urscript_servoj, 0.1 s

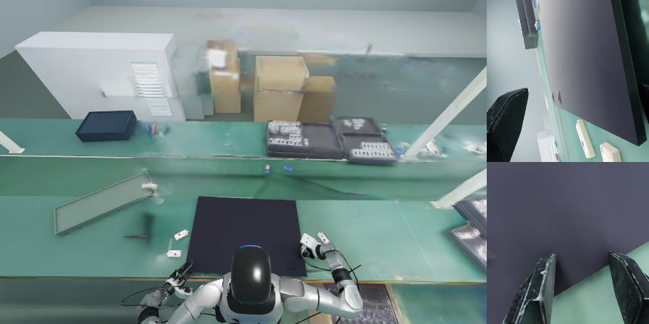R joints 23 -81 -13 -13 39 14 55, 207 -247 21, 31 52 -80, 87 -49 1, 38. L joints 73 58 41 -9 64 -52 47, 106 256 46, 77 -54 -33, -25 21 -94, 81. Camera -100 32 1033, 64 1 -77, 3 -100 1
servoj([0.3995, -1.4089, -0.2182, -0.2318, 0.6774, 0.2443, 0.9659]) # right
rq_move(137) # right
servoj([1.2685, 1.0047, 0.7211, -0.1508, 1.1140, -0.9013, 0.8182]) # left
rq_move(4) # left

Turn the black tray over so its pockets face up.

servoj([0.5962, -1.2906, -0.4903, -0.2102, 0.8051, 0.1839, 1.0988]) # right
rq_move(139) # right
servoj([1.2397, 0.9878, 0.6884, -0.1395, 1.1620, -0.9048, 0.8654]) # left
rq_move(128) # left
